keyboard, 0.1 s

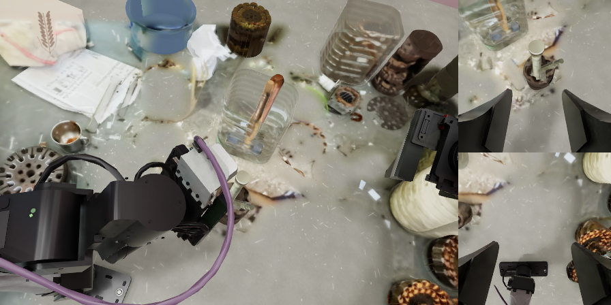R 364 394 187, 14 88 46, 96 -1 -29, 86. L 34 467 172, 69 43 58, 63 2 -77, 60. Camera 709, 13 87 47, 99 -15 0

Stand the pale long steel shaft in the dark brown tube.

-
